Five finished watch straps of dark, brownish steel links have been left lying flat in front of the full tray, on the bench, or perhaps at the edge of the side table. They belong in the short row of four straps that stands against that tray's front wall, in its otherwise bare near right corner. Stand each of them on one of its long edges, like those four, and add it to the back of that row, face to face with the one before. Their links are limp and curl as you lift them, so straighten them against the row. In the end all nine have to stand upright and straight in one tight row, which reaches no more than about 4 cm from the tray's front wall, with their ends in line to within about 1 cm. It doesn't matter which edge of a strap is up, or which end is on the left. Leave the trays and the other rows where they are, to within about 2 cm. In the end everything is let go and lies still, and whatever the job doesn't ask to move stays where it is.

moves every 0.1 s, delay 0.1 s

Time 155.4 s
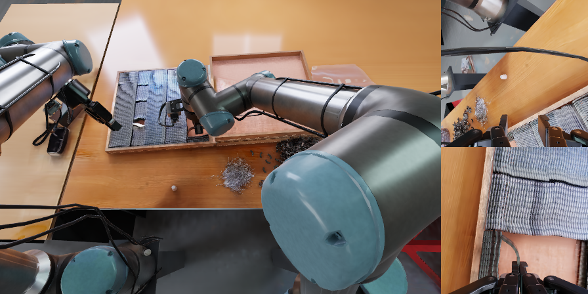C566 R477687352494600508483491598003 L417658335560571464439570537042

R503504502496505497497
R503504502496505498497
R503504502496505498497
R503504502496505498497
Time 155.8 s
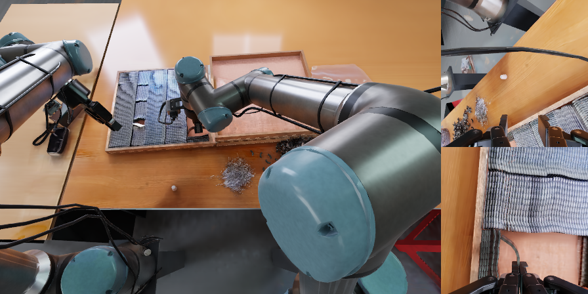C566 R477688352497600505487495599003 L417658335560571464439570537042

R502504502496506498497
R502504502496506497497
R502503502497505498497
R501503502497503498497
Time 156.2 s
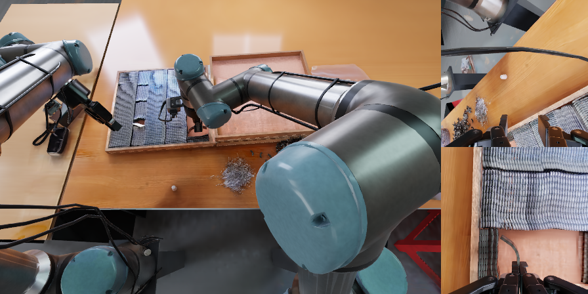C566 R478688353499600502491498600003 L417658335560571464439570537042

R501502501
R501502501
hold
hold
